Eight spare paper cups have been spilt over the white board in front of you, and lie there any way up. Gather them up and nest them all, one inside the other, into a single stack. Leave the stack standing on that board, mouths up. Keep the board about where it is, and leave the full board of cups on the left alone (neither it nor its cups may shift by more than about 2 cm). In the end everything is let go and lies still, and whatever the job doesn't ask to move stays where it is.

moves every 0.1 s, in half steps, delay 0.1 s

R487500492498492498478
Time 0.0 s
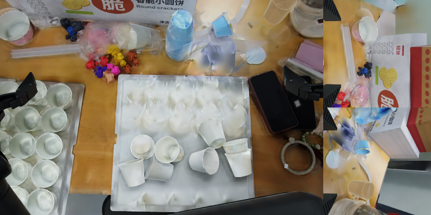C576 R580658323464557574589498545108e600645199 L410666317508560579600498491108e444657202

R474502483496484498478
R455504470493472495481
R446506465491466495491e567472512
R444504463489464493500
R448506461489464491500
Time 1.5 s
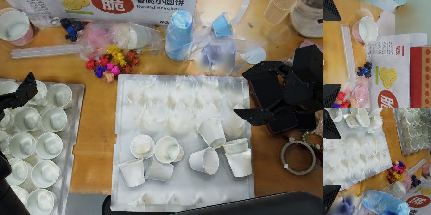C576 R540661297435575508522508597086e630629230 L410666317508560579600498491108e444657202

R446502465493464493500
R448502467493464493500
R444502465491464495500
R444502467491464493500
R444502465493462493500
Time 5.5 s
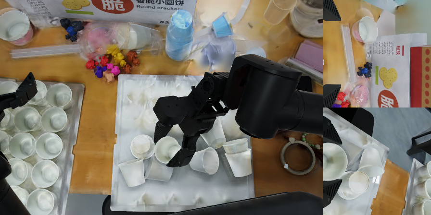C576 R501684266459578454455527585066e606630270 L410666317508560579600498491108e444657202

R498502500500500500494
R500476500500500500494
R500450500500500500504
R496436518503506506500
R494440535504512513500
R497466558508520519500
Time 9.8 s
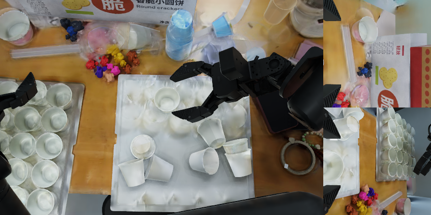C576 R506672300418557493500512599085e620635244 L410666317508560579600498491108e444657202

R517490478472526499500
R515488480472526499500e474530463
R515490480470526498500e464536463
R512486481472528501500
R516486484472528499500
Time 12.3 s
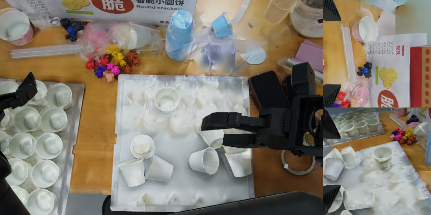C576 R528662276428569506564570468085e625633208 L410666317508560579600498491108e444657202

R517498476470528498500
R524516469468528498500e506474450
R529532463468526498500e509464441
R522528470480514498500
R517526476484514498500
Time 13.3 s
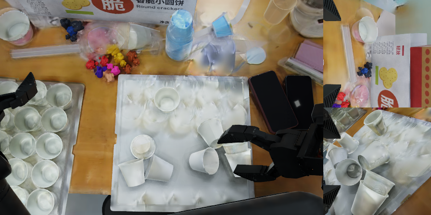C576 R537671265431573504549550428085e623625190 L410666317508560579600498491108e444657202

R509514489492506499500
R509512491492506499500
R509512493494506499500
R509512491494506499500
R509512491494506499500
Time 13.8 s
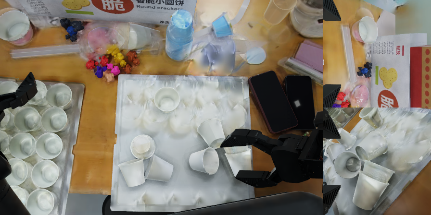C576 R539673262432573503546546424085e623623187 L410666317508560579600498491108e444657202

R507508495496504500500
R504504499
hold
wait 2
R481524504498494502500
R463548508498486502500
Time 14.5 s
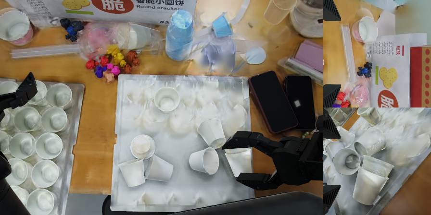C576 R539676262432573502546544423085e622624187 L410666317508560579600498491108e444657202

R469536506500488502500
R466530502502494502500
R458542499
R462536495
R472522497
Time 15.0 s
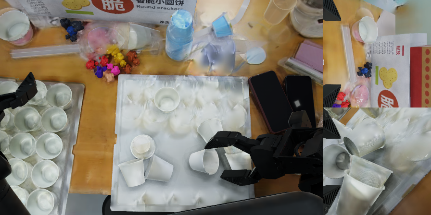C576 R530686263431572498549545426085e621630194 L410666317508560579600498491108e444657202

R486510500498498500474
R494504499498498500474
R498502500500500500479
R498502498500500500492
R498502498500500500494
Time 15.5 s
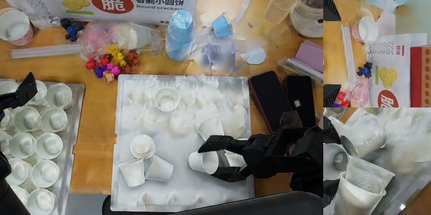C576 R528687263431573498550545426067e619632195 L410666317508560579600498491108e444657202

R498504498500500500494
R498478498500500498494
R500454498498500498504
R488432517501500490500
R482426534502500480500
R461432552507500479500e481558623
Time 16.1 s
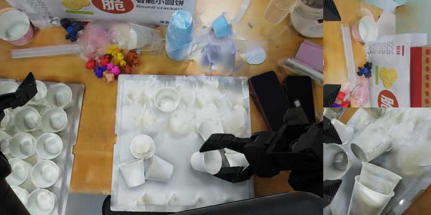C576 R528678264439579496554537424067e618635204 L410666317508560579600498491108e444657202

R454450563507498477500e489548674
R461466552505496478500
R459466555507496479500
R465470558505496472500e498412782
R470472561508496471500e474384761
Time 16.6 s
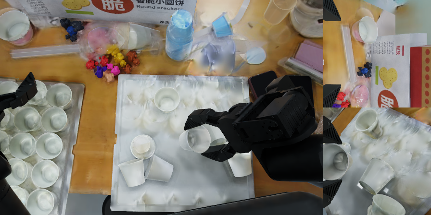C576 R518669276454589496560528425067e615636245 L410666317508560579600498491108e444657202

R473472571506498465500e437358750
R471470585509498461500e407340728
R475470588509500461500e401348683
R475478592511500459500e392360644
R473488585512500465500e397388600
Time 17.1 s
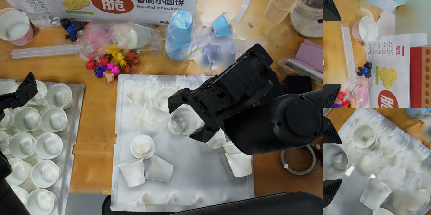C576 R512666288478597496566512426067e602615283 L410666317508560579600498491108e444657202

R472494565509500475500
R479502540504500484500
R482504528501500488500
R489506521501500490500e466464518
R490506519501500492500e470462516
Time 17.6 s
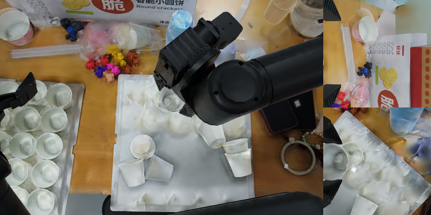C576 R507667298493600499567504426067e586601296 L410666317508560579600498491108e444657202

R492502517503500492500
R492502515501500494500
R493504511501498494500
R493506511501500494500
R491504511501500494500e477480505
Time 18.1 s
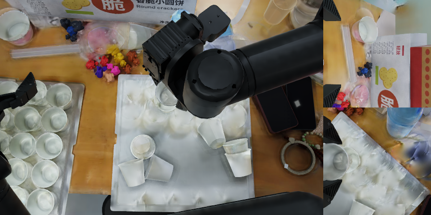C576 R505668302498600500567501426067e581597297 L410666317508560579600498491108e444657202

R495502507e485482504
R497498506
hold
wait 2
R498518500
R498538498
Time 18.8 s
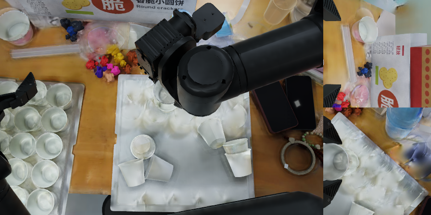C576 R504669303500600501567501426067e578596298 L410666317508560579600498491108e444657202

R502550496
R502550496
R500538498
R500528498
R500514500500500500514
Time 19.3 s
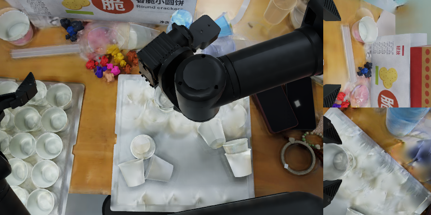C576 R505679303500600500567500426067e578600297 L410666317508560579600498491108e444657202

R500508498500500500514
R498502500500498500511
R500502500500500500505
R500474500500500500507
R500448500500500500506
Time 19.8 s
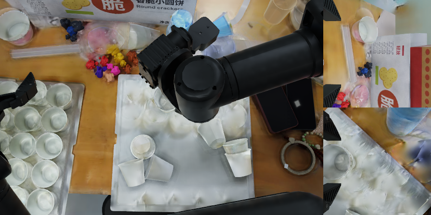C576 R505679302501600500567499426081e579600297 L410666317508560579600498491108e444657202

R496440498501490504505
R495446493499482506500
R496472483497472506500
R494492481497464508500
R499504476497462508500
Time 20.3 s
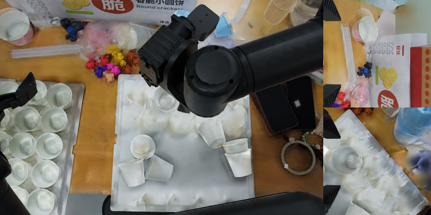C576 R503669299497600498581501441086e582595298 L410666317508560579600498491108e444657202

R499504476497464508500
R497504473497462506500
R497506473495462505500
R497506475495462507500e525514491
R499506478497464508500e523516491
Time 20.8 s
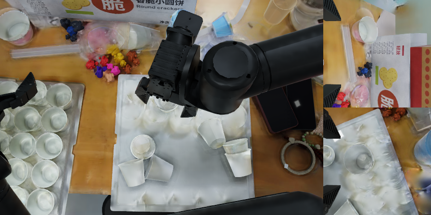C576 R502671293493600494595505469086e588596297 L410666317508560579600498491108e444657202

R499506478497464508500
R497506477497462508500
R499506478497462506500
R499506478495462505500
R497504477495464507500
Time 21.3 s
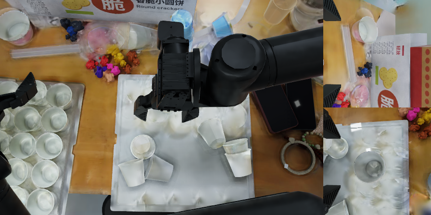C576 R501672286489599487599512507086e591597296 L410666317508560579600498491108e444657202

R498504480497464508500
R499506478497462506500
R498506480497462506500e490510501
R494506479497462506500e488510501
R495506477497464508500
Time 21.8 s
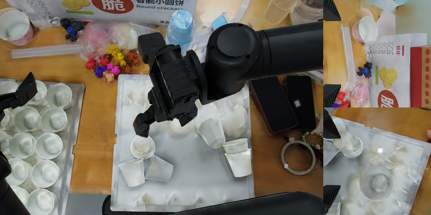C576 R501674279489597480590518539086e590597296 L410666317508560579600498491108e444657202

R493506477497462508500
R497506477497462508500
R495506477497462508500
R497506477497462506500
R497506477497462506500
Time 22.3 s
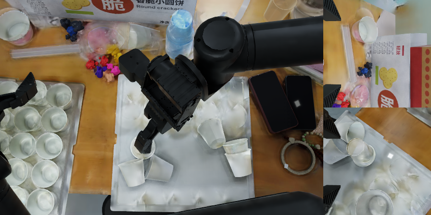C576 R500675273491596473570525566086e584598297 L410666317508560579600498491108e444657202

R495506477497462508500
R495506477497462508500
R495504477497464506500
R496502487500478504500
R495502489500482504500
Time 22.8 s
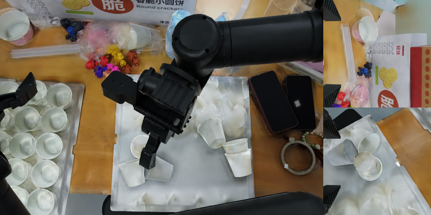C576 R499676267495595469546530583086e576599297 L410666317508560579600498491108e444657202

R497502488500480504500
R496502485498478504500
R495500489498484504500
R495502491500484504500
R496502487500480504500
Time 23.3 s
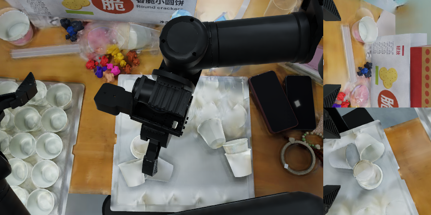C576 R499677265497594467531532590086e572600297 L410666317508560579600498491108e444657202

R496500487498482504500
R497500494498492502500
hold
hold
hold
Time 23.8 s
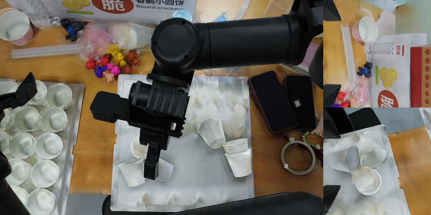C576 R498677263498594466524533591086e569602296 L410666317508560579600498491108e444657202

R497526488501500504500
R495554475501498506500
R497544471
R497544475
R495554477
R499550476e499524490
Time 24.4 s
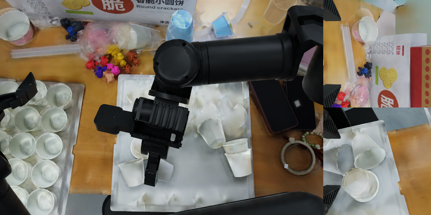C576 R497690258496594467522533592086e570609294 L410666317508560579600498491108e444657202

R498532482e499510496
R500514496502500500469
R500504498502500500469
R500502500500500500474
R500504500500500500490
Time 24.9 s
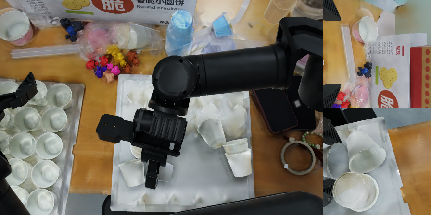C576 R497693256496594467522533592064e569612292 L410666317508560579600498491108e444657202

R502504500500500500491
R502504500500500500491
R502480500502500502491
R502454500
R501434512504500513490e534460518
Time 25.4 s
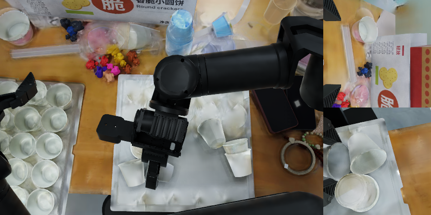C576 R497691255495594467521534592064e571611293 L410666317508560579600498491108e444657202

R501430526507500521490
R503442543512502530490
R500456550514502536490
R504462549511502540490
R506462547511500540490
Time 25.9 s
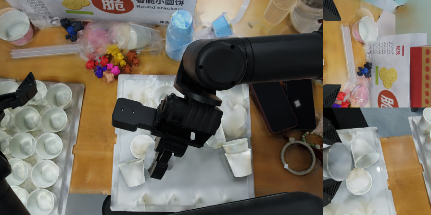C576 R497676265470592475513529595064e590608291 L410666317508560579600498491108e444657202

R506464549511500538490
R506464547511502538490
R508464547511502538490
R508464547511502538490
R508466547513502538490
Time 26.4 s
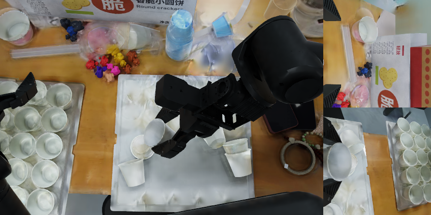C576 R497667278439578485503522598064e614610279 L410666317508560579600498491108e444657202

R511468546512502536490
R513474544512500536490
R512476548512502536490
R515494544510502535490
R513512544510502533490
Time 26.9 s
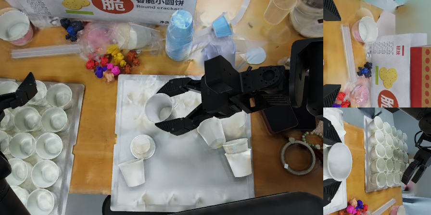C576 R497658291416553493498509600064e631607266 L410666317508560579600498491108e444657202

R513522524504502517490
R510520519502500514490
R503510525506500521490
R507520525504502519490
R506518517502500514490
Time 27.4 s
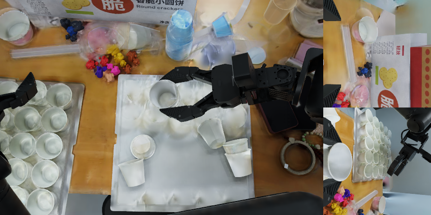C576 R499661298407537496497504600064e633610260 L410666317508560579600498491108e444657202

R504512515503500510490
R503510512503500510490
R501508510503500510490
R501510510503500508490
R501508510503500508490
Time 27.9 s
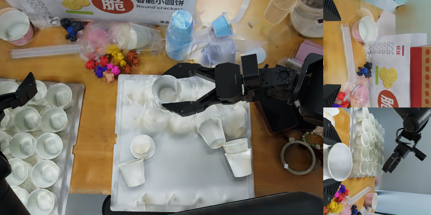C576 R500663301404528497497500600064e631614259 L410666317508560579600498491108e444657202

R501506508501500506490e493520491
R502506502e497514492
hold
hold
hold
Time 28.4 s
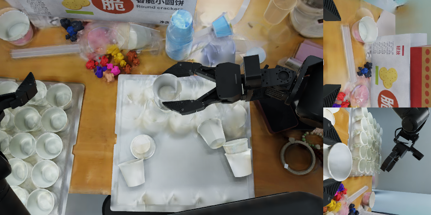C576 R500663302403526497497500600064e630617258 L410666317508560579600498491108e444657202

hold
R502522500
R502546500
R502548498
R500538496
R500520498500500500517
R498508498500500500517
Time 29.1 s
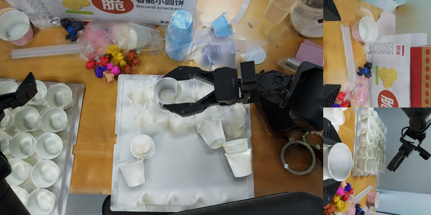C576 R500672302404526497497499600065e628621257 L410666317508560579600498491108e444657202

R498502498500500502514
R498502498500500502506
R516480498502496498507
R532458498504492497506
R532452498511484493505
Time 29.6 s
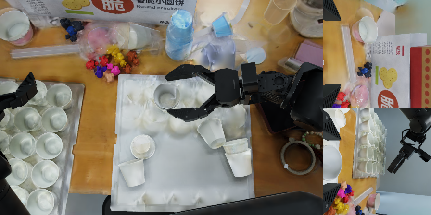C576 R503669302404527494494498600083e628619258 L410666317508560579600498491108e444657202

R523460491516476488500
R502480482520472486500
R486496480522470487500
R477504473520468486500
R477504473520468486500
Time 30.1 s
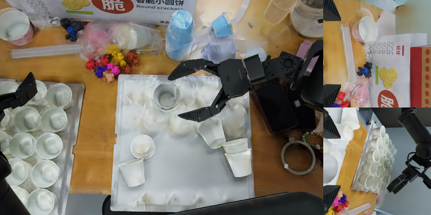C576 R504666296412541476468485594085e629615262 L410666317508560579600498491108e444657202

R477504473520468488500e471518523
R475504471520468488500e469520522
R475502473520470488500
R477500473520470486500
R477504471520468486500
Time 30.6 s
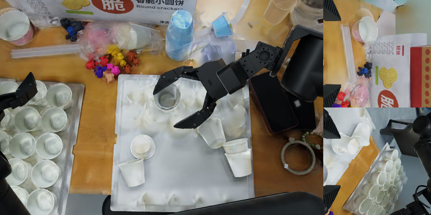C576 R499669288427557461441477577085e621618269 L410666317508560579600498491108e444657202

R475504471520468486500
R475504471520468486500
R476504469520466488500
R478506469520466488500
R477506471520468486500
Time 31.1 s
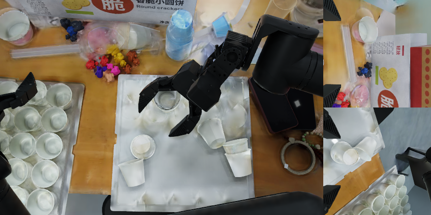C576 R494671281448572454418474552085e610619277 L410666317508560579600498491108e444657202

R477506471520468486500
R476504469520468486500e440506527
R478506469520468486500e437506524
R476506469520468488500
R477508471520468486500
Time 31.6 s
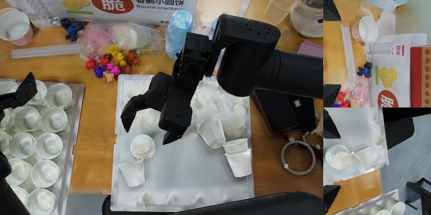C576 R489673274471585457405479523085e595619284 L410666317508560579600498491108e444657202

R480508469520466486500
R480508469520466486500
R479508471518468486500
R486504482511480491500e453466524
R490504487509484493500e461460523
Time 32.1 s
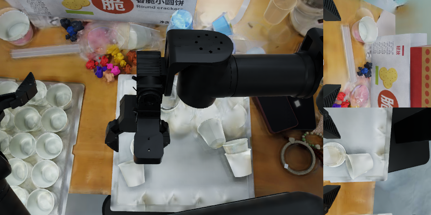C576 R484675266491593465401488495085e579617290 L410666317508560579600498491108e444657202

R495506491513482492500
R490504485511482491500
R492504487509486493500
R493504489509488495500e468464514
R495504489507486495500e468456516
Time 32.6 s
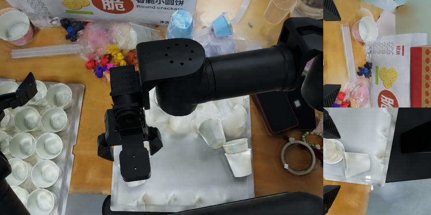C576 R483676264500596472402495483085e570612292 L410666317508560579600498491108e444657202

R497502496509486493500
R495504493507488495500
R497502494504494497500
Re493484505
Re497486506
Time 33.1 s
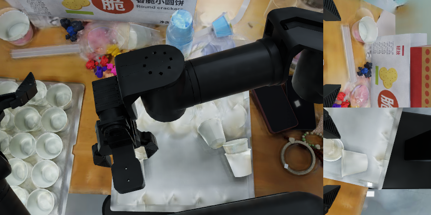C576 R481677262506597477403500475085e564606294 L410666317508560579600498491108e444657202

hold
hold
hold
R501530488
R501556478498498500500
R504546480
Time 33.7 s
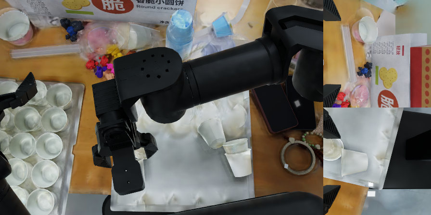C576 R481682261506597477403500474085e563606294 L410666317508560579600498491108e444657202

R504546484
R502558486
R506554485
R505534489
R502514496500500500471
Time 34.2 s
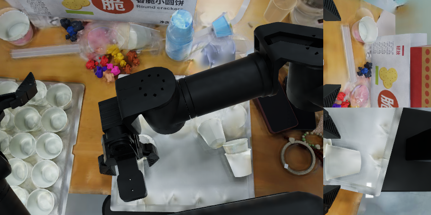C576 R482692258506597477403500474085e562611292 L410666317508560579600498491108e444657202

R502508498500498500471
R500504500500500500477
R500504500500500500491
R500504500500500500493
R500504500500500500493
R500478500500500500493
R500454500
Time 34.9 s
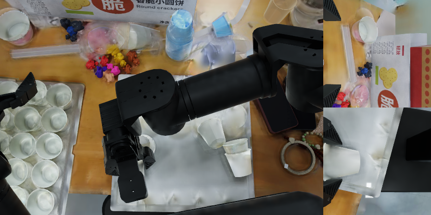C576 R483692257507597476404500474065e563610292 L410666317508560579600498491108e444657202

R501432510507498505490
R504428521515496510490
R508442531524494515490
R513458540532492516490
R517466540534490516490
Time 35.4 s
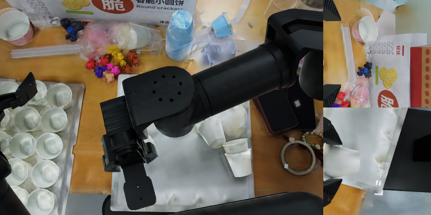C576 R484678262499600492405496470065e568604295 L410666317508560579600498491108e444657202

R519468539534488516490
R519468539534490518490
R519468539534490518490e537456511
R520470537534490516490e533456510
R519468541536490517490
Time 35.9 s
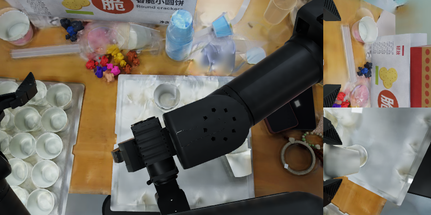C576 R487670272482596522409492459064e578596298 L410666317508560579600498491108e444657202

R520470537534490516490
R522470537534490516490
R522470537534490516490
R524472537535490514490
R524472537533492514490
